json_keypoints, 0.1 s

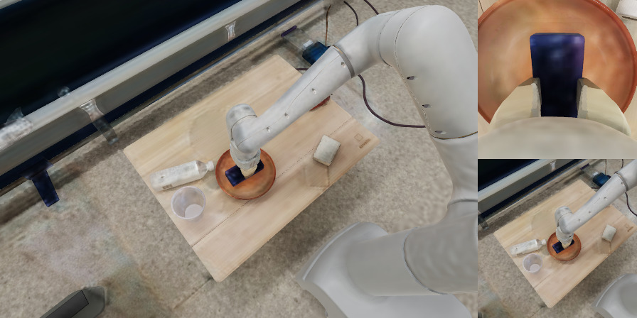R 529 145 46, 0 0 -100, 99 -13 0, 51. Camera 241 413 900, 35 -29 -89, -64 -77 0
{"arm": {"points": [528.8, 145.4, 166.2, 494.0, 150.0, 46.1, 564.4, 140.5, 46.3]}}

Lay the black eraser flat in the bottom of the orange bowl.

{"arm": {"points": [529.1, 145.5, 158.5, 514.2, 147.1, 38.4, 544.5, 143.0, 38.5]}}
